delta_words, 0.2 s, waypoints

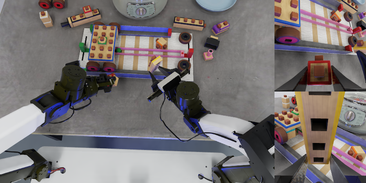R 56 685 335, -54 26 80, 80 -11 58, 31. L -99 675 297, 54 63 56, 80 -58 -12, 31. Camera 795, -1 94 35, 100 1 0

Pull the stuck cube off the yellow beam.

R right 0 tipaway 0 close 31 L left 15 down 18 near 17 tipnear 1 ccw 8 tipleft 8 close 31
